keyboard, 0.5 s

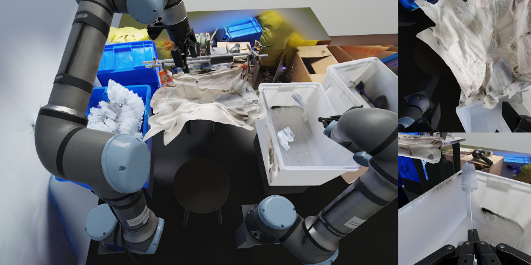R 621 896 670, -49 53 69, 81 0 58, 4. L -34 518 636, 25 97 -7, 29 -1 96, 87. Camera 994, -1 83 55, 100 1 0

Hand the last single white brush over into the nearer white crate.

R> a1 f1 k1 x3
